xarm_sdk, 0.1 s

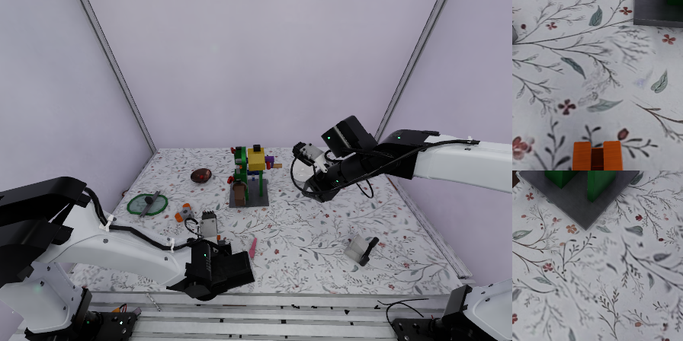R 297 -137 197, 41 39 -83, 71 -70 2, 48. L 203 138 53, 79 12 -61, 16 -99 1, 25. Camera -74 2 598, 74 3 -67, 2 -100 -2
right.set_servo_cartesian([297.0, -136.7, 196.6, 178.4, -34.3, 46.5])
right.set_gripper_position(432)
left.set_servo_cartesian([202.6, 138.0, 53.1, 178.8, -52.7, 10.4])
left.set_gripper_position(229)

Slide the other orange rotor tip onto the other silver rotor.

right.set_servo_cartesian([297.0, -136.7, 196.5, 178.5, -34.4, 46.5])
right.set_gripper_position(440)
left.set_servo_cartesian([220.5, 160.6, 64.4, 176.5, -43.9, 21.6])
left.set_gripper_position(0)
